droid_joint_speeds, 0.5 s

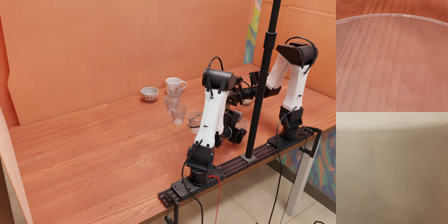R joints -7 93 20 44 -51 -22, 336 -163 100, 66 70 -28, 73 -68 0, 66. L joints -57 116 13 84 20 8, 150 -84 43, 21 -93 -31, -98 -22 0, 74. Camera -588 741 782, 73 -45 -52, -53 -85 0

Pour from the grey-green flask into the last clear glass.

[-0.03, -0.91, 0.03, -1.40, 0.02, -0.70, 0.34, 0.01, 0.01, 0.01, 0.00, 0.02, 0.00, 0.29]
